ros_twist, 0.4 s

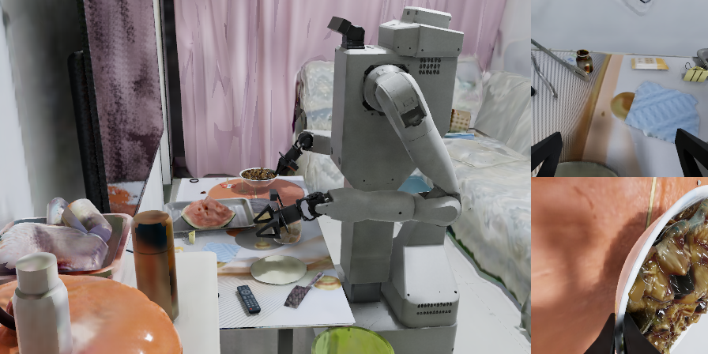R 287 -470 67, 64 3 -77, 76 4 64, 6. L 449 229 138, 93 -4 -36, -3 -100 4, 89. Camera 617 1789 887, -11 -93 -34, -99 12 0

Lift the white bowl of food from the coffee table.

right_twist: {linear: {x: -0.001, y: 0.001, z: -0.002}, angular: {x: 0.00, y: -0.01, z: 0.00}}
right_gripper: {position: 0.000}
left_twist: {linear: {x: 0.000, y: -0.005, z: 0.005}, angular: {x: 0.00, y: 0.00, z: 0.00}}
left_gripper: {position: 0.090}
